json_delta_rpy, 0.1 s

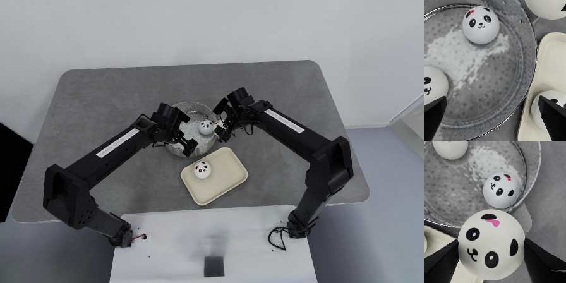R 364 -64 128, 32 40 -86, 79 -61 1, 60. L 324 83 121, 34 -36 -87, -71 -70 2, 91. Camera -98 -1 855, 49 -2 -87, -5 -100 0

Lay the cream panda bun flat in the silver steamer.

{"right": {"position": {"x": 17.2, "y": 16.3, "z": -0.3}, "rotation": {"roll": -0.1, "pitch": -0.2, "yaw": -5.7}, "grip": 0.44}, "left": {"position": {"x": -22.4, "y": -12.1, "z": -3.6}, "rotation": {"roll": 1.1, "pitch": 1.1, "yaw": 5.4}, "grip": 1.00}}
